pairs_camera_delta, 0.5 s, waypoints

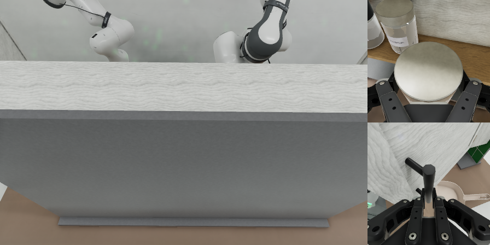R -665 -235 826, 70 61 37, -34 74 -57, 16. L 210 42 719, 21 97 -8, -97 20 -16, 77. Camera 879, 1 -60 -80

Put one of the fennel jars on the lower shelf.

R: position x=+3 y=+3 z=-4 rotation rx=-0.1 ry=+0.5 rz=-0.4 grip=-15 | L: position x=-1 y=+61 z=-43 rotation rx=+0.0 ry=-0.1 rz=+0.0 grip=-41
